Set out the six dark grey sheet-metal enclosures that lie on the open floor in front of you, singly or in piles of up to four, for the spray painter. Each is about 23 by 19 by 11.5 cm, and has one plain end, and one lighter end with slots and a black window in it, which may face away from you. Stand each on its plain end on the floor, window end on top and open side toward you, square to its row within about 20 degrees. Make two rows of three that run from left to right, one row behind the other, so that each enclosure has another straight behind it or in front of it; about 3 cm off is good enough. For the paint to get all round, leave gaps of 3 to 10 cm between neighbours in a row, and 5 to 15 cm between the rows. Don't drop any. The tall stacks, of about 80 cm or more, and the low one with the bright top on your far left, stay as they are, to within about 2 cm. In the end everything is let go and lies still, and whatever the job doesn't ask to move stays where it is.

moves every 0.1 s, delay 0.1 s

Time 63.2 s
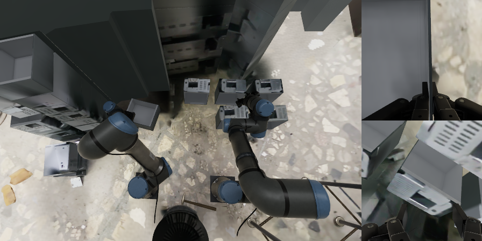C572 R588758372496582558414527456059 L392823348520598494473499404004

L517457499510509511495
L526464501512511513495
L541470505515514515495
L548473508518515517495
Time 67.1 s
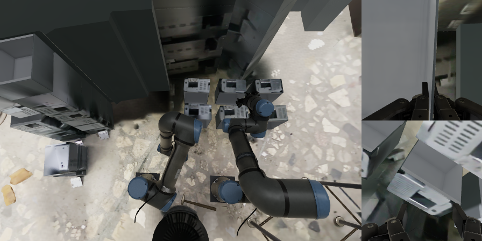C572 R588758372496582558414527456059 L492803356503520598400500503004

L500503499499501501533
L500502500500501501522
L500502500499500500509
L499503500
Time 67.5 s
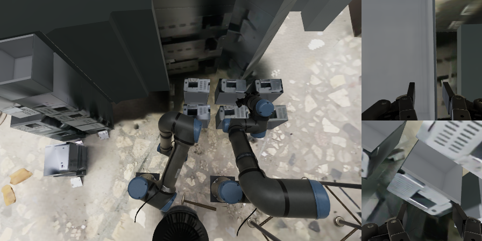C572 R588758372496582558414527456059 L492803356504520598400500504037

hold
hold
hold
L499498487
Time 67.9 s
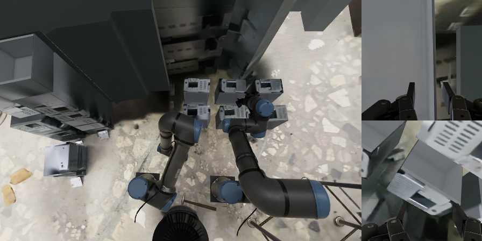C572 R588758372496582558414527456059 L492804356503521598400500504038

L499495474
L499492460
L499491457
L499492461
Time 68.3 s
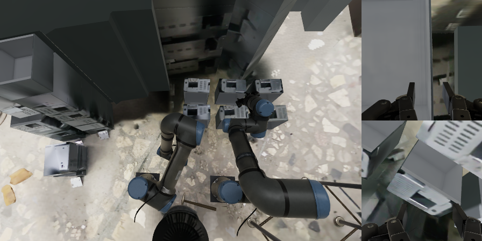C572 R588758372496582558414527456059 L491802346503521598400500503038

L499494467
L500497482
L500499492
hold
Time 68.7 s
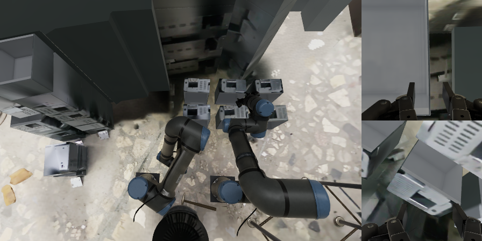C572 R588758372496582558414527456059 L491800336503521598400500503038

hold
hold
hold
hold
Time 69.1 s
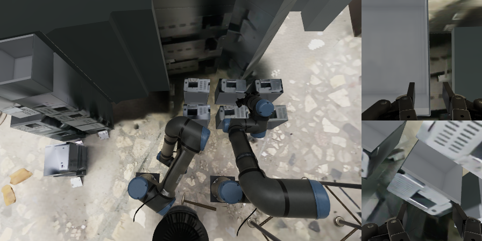C572 R588758372496582558414527456059 L491800336503521598400500504038

hold
hold
hold
hold
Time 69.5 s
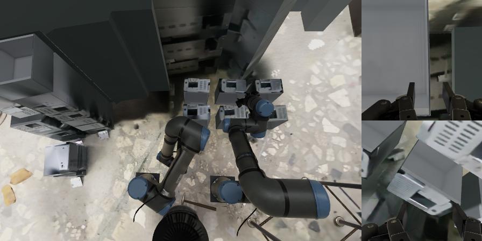C572 R588758372496582558414527456059 L491800336503521598400500503038

hold
hold
hold
hold
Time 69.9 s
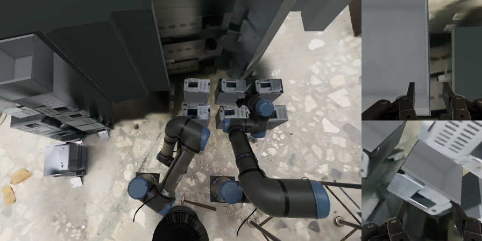C572 R588758372496582558414527456059 L491800336503521598400500503038

done
